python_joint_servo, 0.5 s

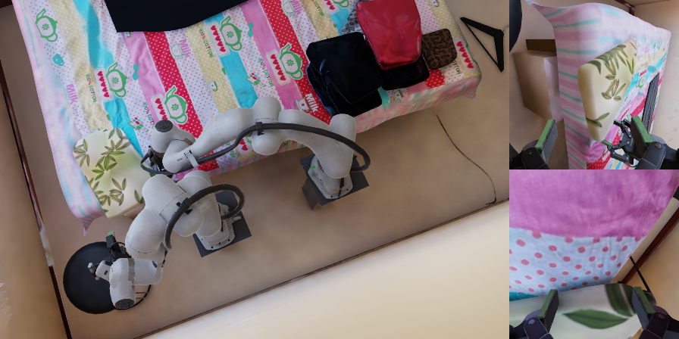R joints 57 50 11 -85 21 144 124, 263 425 28, -23 32 -92, -95 -29 14, 91. L joints 83 0 29 -146 -51 110 59, 33 674 152, 79 -1 -61, 61 0 79, 91. Camera -356 254 2200, 21 -10 -97, -39 -92 1
right.servo_j([0.988, 0.879, 0.197, -1.486, 0.365, 2.517, 2.158])
right.gripper.move(0.091)
left.servo_j([1.441, 0.008, 0.504, -2.554, -0.895, 1.928, 1.023])
left.gripper.move(0.091)

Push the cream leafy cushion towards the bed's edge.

right.servo_j([1.074, 1.018, 0.148, -1.202, 0.303, 2.393, 2.261])
